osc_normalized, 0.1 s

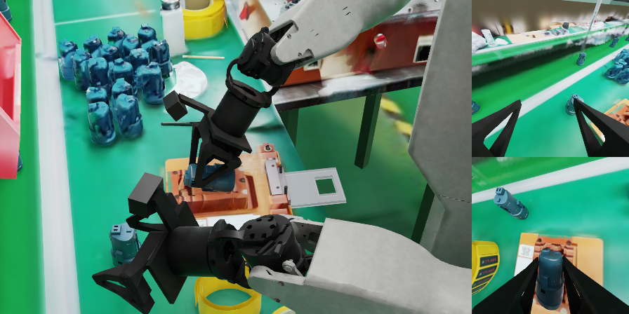R 438 6 66, 38 44 -81, 51 -83 -21, 39. L 447 238 143, 93 -1 -37, -1 -100 0, 89. Camera 149 657 755, 24 -69 -68, -94 -33 0

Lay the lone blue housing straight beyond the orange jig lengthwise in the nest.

[-0.004, 0.003, 0.001, 0.000, 0.000, 0.000, 0.22, 0.000, 0.000, 0.000, 0.000, 0.000, 0.000, -0.98]
